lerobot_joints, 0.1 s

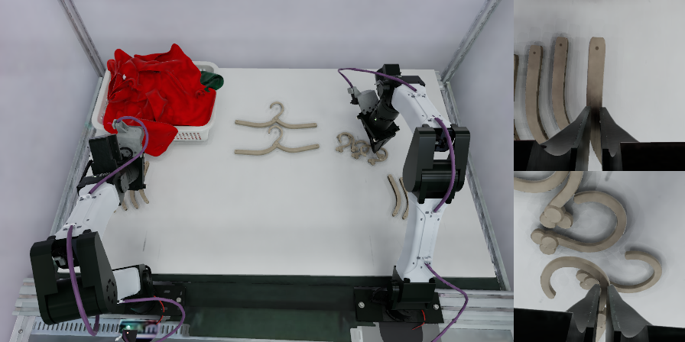R joints 2 128 108 -62 -4 -27, 435 -299 39, 11 8 -99, 48 -88 -2, 8. L joints 12 71 37 -13 10 12, 307 352 73, 68 -2 -74, -6 -100 -2, 11. Camera -156 15 947, 48 2 -87, 3 -100 -1
{"right_j1.pos": 1.5, "right_j2.pos": 128.2, "right_j3.pos": 107.7, "right_j4.pos": -61.7, "right_j5.pos": -4.4, "right_j6.pos": -26.6, "right_grip.pos": 9, "left_j1.pos": 12.4, "left_j2.pos": 71.1, "left_j3.pos": 36.8, "left_j4.pos": -13.1, "left_j5.pos": 10.2, "left_j6.pos": 12.2, "left_grip.pos": 12}

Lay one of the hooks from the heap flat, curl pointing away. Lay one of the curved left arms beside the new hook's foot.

{"right_j1.pos": 6.3, "right_j2.pos": 120.1, "right_j3.pos": 100.5, "right_j4.pos": -60.6, "right_j5.pos": -1.7, "right_j6.pos": -11.8, "right_grip.pos": 0, "left_j1.pos": 5.2, "left_j2.pos": 66.8, "left_j3.pos": 33.6, "left_j4.pos": -14.6, "left_j5.pos": -4.7, "left_j6.pos": -5.5, "left_grip.pos": 0}
